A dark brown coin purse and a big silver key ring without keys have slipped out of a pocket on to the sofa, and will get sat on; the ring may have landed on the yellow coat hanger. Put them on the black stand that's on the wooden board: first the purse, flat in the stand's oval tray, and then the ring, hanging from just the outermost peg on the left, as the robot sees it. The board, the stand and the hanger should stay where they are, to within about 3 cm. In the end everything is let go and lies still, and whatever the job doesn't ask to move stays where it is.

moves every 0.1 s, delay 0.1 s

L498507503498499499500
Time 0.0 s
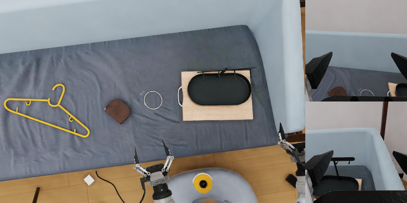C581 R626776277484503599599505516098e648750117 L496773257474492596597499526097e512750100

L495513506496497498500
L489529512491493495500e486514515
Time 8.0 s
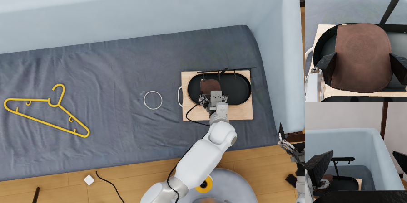C581 R626776277484503599599505516098e648750117 L565847321498569572600501502077e507772202

L500522506
L501523503
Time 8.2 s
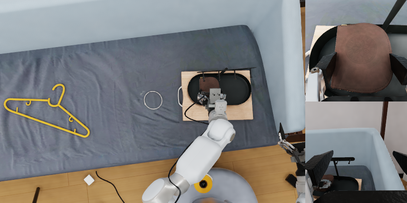C581 R626776277484503599599505516098e648750117 L565851322498569572600501502077e509771204

L501519501
L501513500e503496509
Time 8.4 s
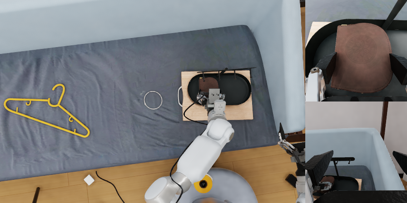C581 R626776277484503599599505516098e648750117 L565855322498569572600501502077e510771205

L501506500e499496508
hold
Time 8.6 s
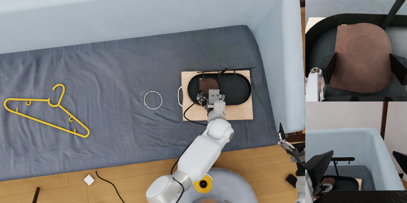C581 R626776277484503599599505516098e648750117 L566856322498569572600500502077e511770206

L498501501500500501521
L498501500500500500521
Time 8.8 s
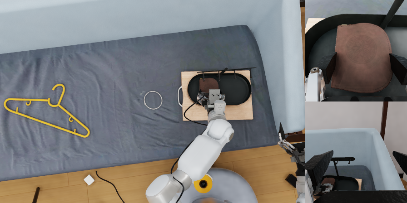C581 R626776277484503599599505516098e648750117 L566857323498569572600501502079e511770207

L499501500500500500518
L500500500500500500506
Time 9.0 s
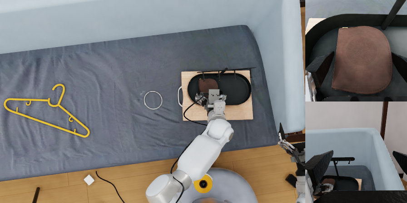C581 R626776277484503599599505516098e648750117 L565857323498569572600501502096e511770207

hold
hold
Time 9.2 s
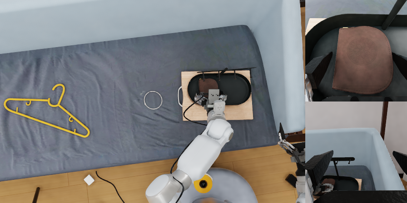C581 R626776277484503599599505516098e648750117 L565857323498569572600501502097e510770207

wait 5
L501492493
L501484486
L501474478
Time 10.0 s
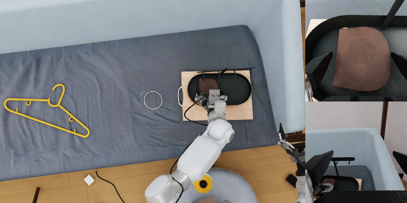C581 R626776277484503599599505516098e648750117 L566853320498569572600502502097e508771205

L500468474499500499500
L496459473e469500485
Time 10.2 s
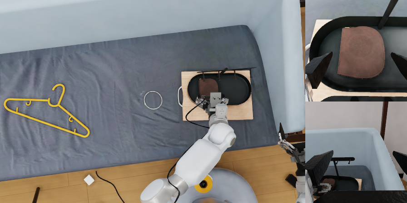C581 R626776277484503599599505516098e648750117 L565847315497570571600502502097e503771202

L491452473e466498486
L470470481495496498500
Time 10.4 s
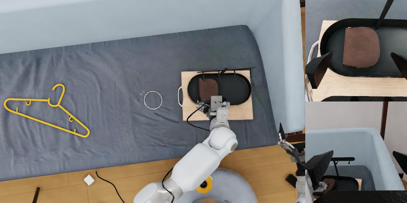C581 R626776277484503599599505516098e648750117 L563838310497570571600501502097e497771199

L454492489489491496500
L435504498488487497500
